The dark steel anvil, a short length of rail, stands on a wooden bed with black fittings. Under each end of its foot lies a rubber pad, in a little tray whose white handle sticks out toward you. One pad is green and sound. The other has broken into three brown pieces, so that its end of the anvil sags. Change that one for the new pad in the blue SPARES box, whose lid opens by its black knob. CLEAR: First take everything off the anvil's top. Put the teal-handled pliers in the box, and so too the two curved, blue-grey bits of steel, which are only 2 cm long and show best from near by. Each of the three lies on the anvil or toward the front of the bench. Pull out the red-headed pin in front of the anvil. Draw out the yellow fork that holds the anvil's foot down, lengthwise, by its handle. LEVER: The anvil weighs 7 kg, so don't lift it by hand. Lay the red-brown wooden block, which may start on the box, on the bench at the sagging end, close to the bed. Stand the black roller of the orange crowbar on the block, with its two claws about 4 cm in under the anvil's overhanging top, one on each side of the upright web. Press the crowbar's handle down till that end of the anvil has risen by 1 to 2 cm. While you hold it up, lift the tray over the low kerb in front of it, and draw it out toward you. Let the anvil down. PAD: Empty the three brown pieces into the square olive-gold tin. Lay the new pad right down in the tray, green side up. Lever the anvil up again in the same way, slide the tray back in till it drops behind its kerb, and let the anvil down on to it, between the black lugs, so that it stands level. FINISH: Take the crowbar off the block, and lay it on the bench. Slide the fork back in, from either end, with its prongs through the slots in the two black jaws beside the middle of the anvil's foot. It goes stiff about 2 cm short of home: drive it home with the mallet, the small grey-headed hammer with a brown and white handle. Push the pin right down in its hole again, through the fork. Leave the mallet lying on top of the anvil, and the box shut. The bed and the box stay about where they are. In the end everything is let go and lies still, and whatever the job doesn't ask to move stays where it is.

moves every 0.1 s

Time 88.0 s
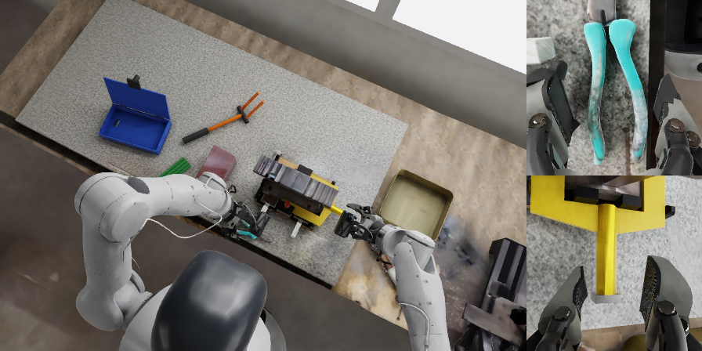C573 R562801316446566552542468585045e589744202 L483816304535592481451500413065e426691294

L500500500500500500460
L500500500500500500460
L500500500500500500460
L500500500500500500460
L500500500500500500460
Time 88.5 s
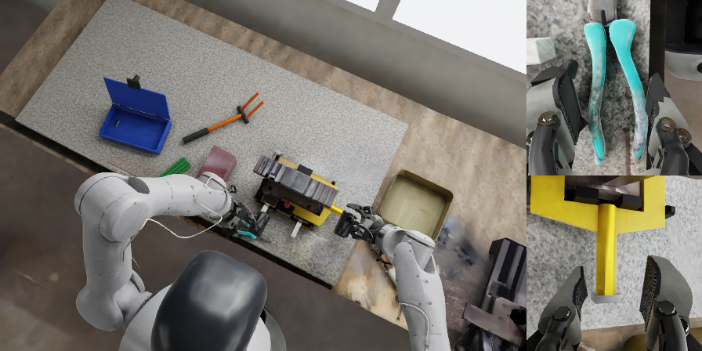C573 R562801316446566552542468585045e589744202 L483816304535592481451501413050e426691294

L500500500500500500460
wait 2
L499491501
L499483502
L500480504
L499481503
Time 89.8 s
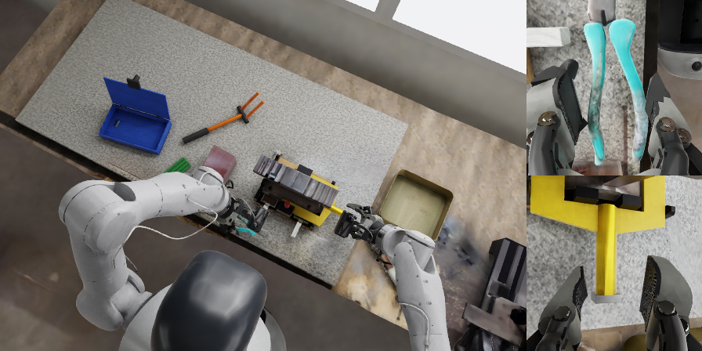C573 R562801316446566552542468585045e589744202 L482806305535592482455500411050e421686287

L486467515501483499490
L480471520501477500490
L472481525500472500490
L468488528501469500490
L463494531501467501490
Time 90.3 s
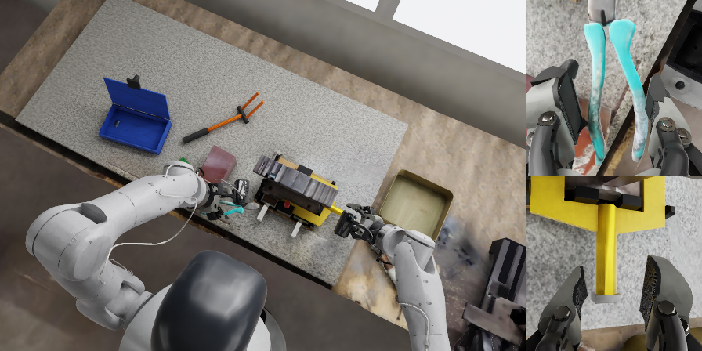C573 R562801316446566552542468585045e589744202 L470795317540592500500500400050e413679275

L462495533501468500490e487496486
L457498538501468500490e485498495
L454500540500467499490
L450502544500463499490
L448503547501460500490
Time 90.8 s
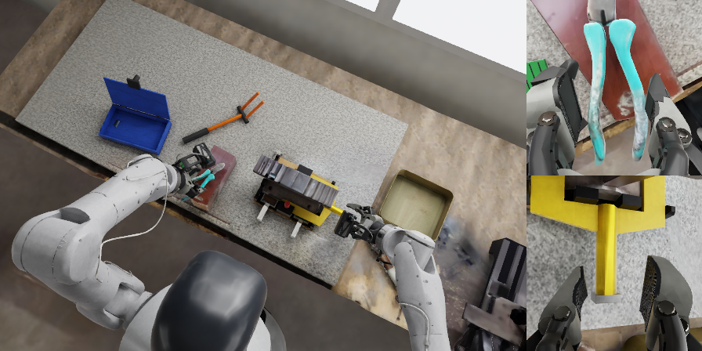C573 R562801316446566552542468585045e589744202 L448795338532591525559501419050e410679273

L453503543501463500490
L460504537501466500490
L467504532500470500490
L471504528500473500490
L472503528501473500490
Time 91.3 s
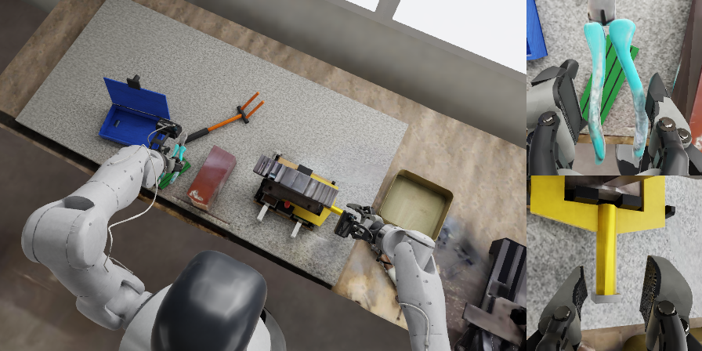C573 R562801316446566552542468585045e589744202 L430797356513591540594502465050e412681279

L471504527501472500490
L470504529501470499490
L470505529501469499490e499510522
L470505530500468500490
L472505530500469499490
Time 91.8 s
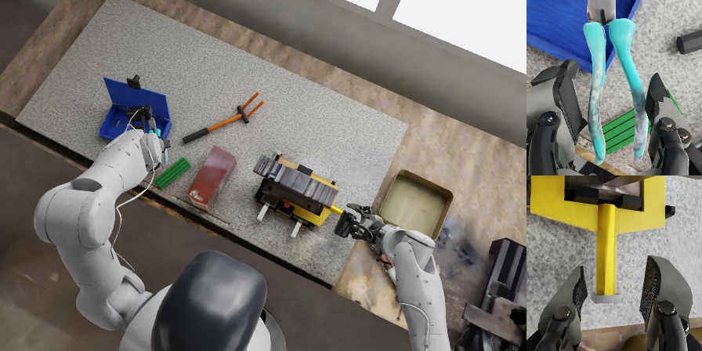C573 R562801316446566552542468585045e589744202 L414799371490591541598501522050e413686289

L472505531501469499490
L470505531501468500490
L470505532501468500490
L471505532502469500490
L475509527502474500490
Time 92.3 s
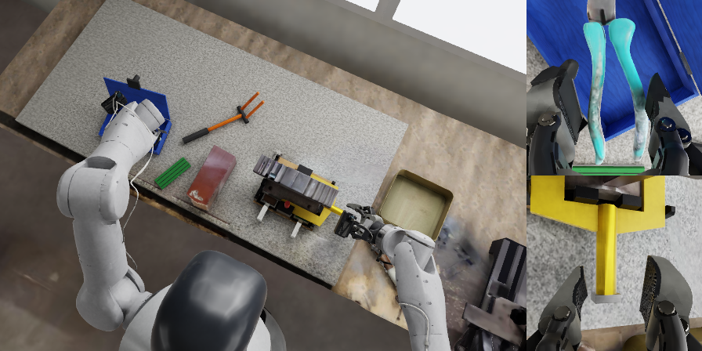C573 R562801316446566552542468585045e589744202 L399802386470590531570499571050e415696302

L479512522501480500490
L486515513500488501490
L492515508500494501490
L497517502
L499518501
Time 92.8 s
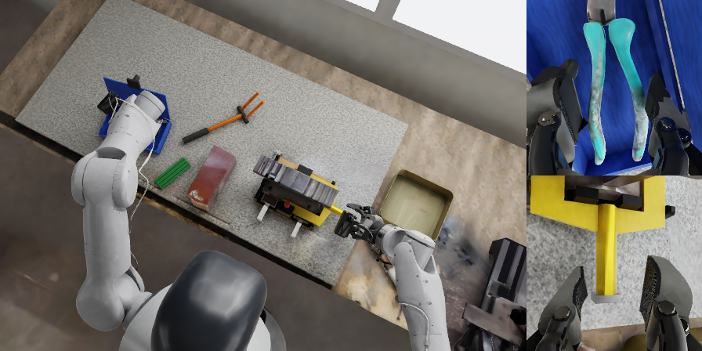C573 R562801316446566552542468585045e589744202 L394810391465590525558500582050e417704310

L500518501
L499517501e506509506
L499509501e506505503
L498502500
hold
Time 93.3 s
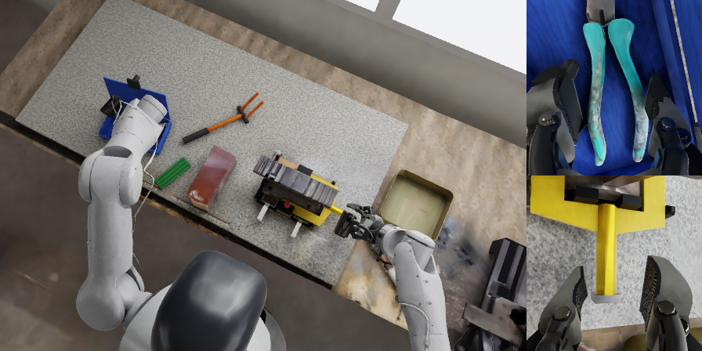C573 R562801316446566552542468585045e589744202 L394815391465590525558500582050e418707312

hold
L499500500500500500514
L499500500500500500514
L500500500500500500513
hold
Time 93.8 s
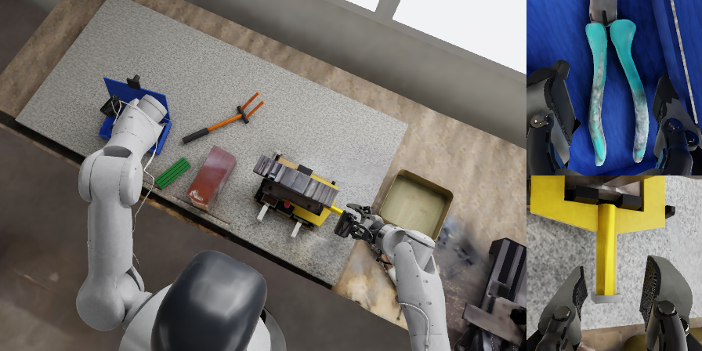C573 R562801316446566552542468585045e589744202 L394815391465590525558500582063e418707312

hold
hold
L500486500
L500472500
L510463497501505500500
L520464492500509500500
